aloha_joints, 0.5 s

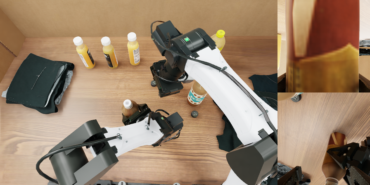R joints 31 109 110 -78 -10 100, 335 -21 223, 10 26 -96, -92 -33 -18, 60. L joints -56 110 64 -52 -60 78, 290 87 99, 67 55 -49, -65 76 -3, 63. Camera 49 8 752, 44 7 -89, 4 -100 -6
[-0.980, 1.927, 1.110, -0.906, -1.044, 1.369, 0.69, 0.543, 1.907, 1.914, -1.353, -0.181, 1.748, 0.65]

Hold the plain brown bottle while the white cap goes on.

[-0.969, 1.930, 1.061, -0.875, -1.076, 1.405, 0.49, 0.546, 1.918, 1.929, -1.364, -0.182, 1.742, 0.66]
